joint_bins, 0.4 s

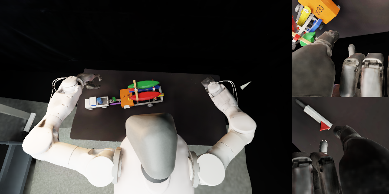R joints 90 -51 -28 60 -123 1 5, 567 -429 47, 12 -39 -92, -97 -25 -2, 26, tips -43 -80 193, -39 -116 197, -20 -80 98, 0 -81 92, 18 -88 81. L joints 114 -78 -32 87 -80 16 9, 488 379 219, 3 -37 -93, 99 13 -2, 33, tips -43 76 191, -41 121 197, -16 79 100, 3 80 94, 21 85 83. Camera 67 45 1156, 34 1 -94, 4 -100 0

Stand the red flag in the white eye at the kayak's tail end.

128 128 128 128 128 128 128 69 128 128 128 128 128 128 128 128 128 128 128 128 128 128 128 129 129 128 124 124 130 130 95 128 128 128 128 128 128 128 128 128 128 128 128 128 128 128
